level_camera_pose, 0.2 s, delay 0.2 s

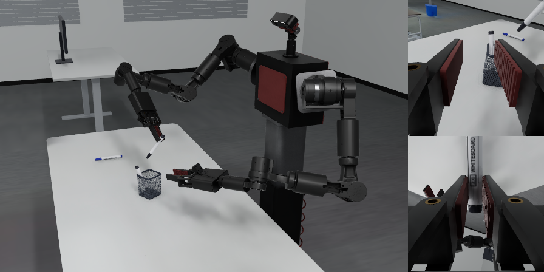R -184 641 1733, 44 68 -58, 60 25 76, 13. L -113 703 1510, -79 16 59, 58 -12 81, 31. Camera 875, 0 34 94, 100 0 0
R454660683544568442560525576013 L472676627421516559558488581031

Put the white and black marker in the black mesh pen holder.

R450662672544543421585508551000 L472676627421516559558488581032
